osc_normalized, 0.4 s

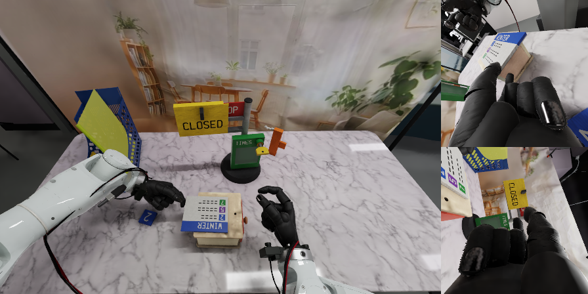R 350 -119 242, 59 46 66, -80 28 52, 23, tips 19 -122 196, 20 -155 194, -3 -121 122, 12 -123 89, 27 -118 103. L 387 117 113, -27 -96 -1, 0 1 -100, 25, tips -12 121 215, -19 153 199, -22 118 121, -8 119 114, 8 117 107. Camera 90 -12 704, 68 0 -73, 0 -100 0

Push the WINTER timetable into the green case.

[0.000, 0.000, 0.000, 0.000, 0.000, 0.000, 0.43, 0.000, 0.000, 0.000, 0.000, 0.000, 0.000, 0.000, 0.000, 0.000, 0.000, 0.000, 0.000, 0.000, 0.000, 0.000, -0.044, -0.152, 0.010, -0.013, -0.002, -0.015, 0.50, 0.000, 0.000, 0.000, 0.000, 0.000, 0.000, 0.000, 0.000, 0.000, 0.000, 0.000, 0.000, 0.000, 0.000, 0.000]
